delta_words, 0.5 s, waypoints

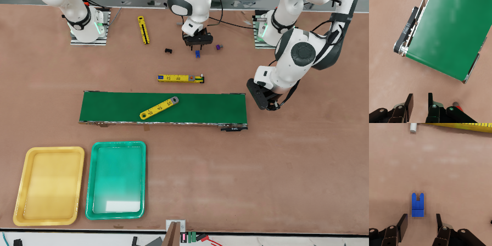R 74 994 758, 0 100 -3, -100 0 -9, 47. L 343 874 382, 0 100 0, -40 0 92, 27. Camera 1036, 1 95 32, 100 -1 0

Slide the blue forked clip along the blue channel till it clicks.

R right 9 down 3 away 4 tipaway 2 L right 0
